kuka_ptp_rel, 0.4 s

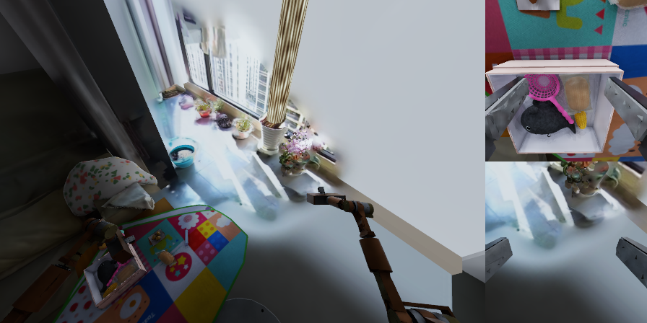R joints 114 -89 -68 -79 11 52 -8, 684 -440 199, 67 -1 -74, -1 -100 1, 84. L joints 77 86 -89 -91 -14 90 29, 425 516 137, -1 0 -100, -71 -70 1, 59. Base. Camera 168 -1 995, 70 -3 -71, -2 -100 2

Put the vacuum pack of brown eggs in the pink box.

L: PTP_REL {A1 -8.94, A2 2.05, A3 1.19, A4 16.08, A5 1.51, A6 -7.09, A7 0.21}
L: GRIP(59.6)
SET_base({forward 0.0, left 0.0, turn_left 0.25})
